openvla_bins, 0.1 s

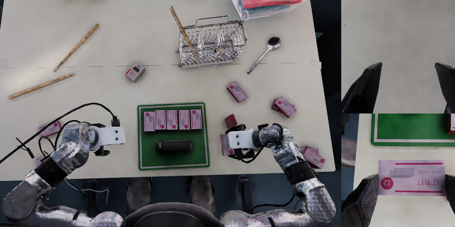R 188 98 799, -57 22 79, -7 -97 22, 68. L -194 88 774, 19 20 96, 10 97 -22, 60. Camera 863, 1 -21 -98

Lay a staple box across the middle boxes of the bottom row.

123 125 127 128 128 128 172 122 129 128 128 124 128 185
